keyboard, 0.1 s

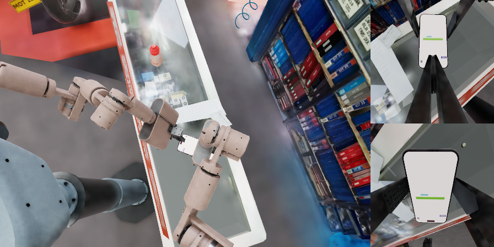R 68 917 136, 0 100 1, -36 1 -93, 75. L -17 877 172, 50 84 -20, -34 -2 -94, 0. Camera 993, 0 97 26, 100 0 0

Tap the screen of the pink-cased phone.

R> d1 f14 w2 x11 L> a6 r3 w20 k1 q3 j3
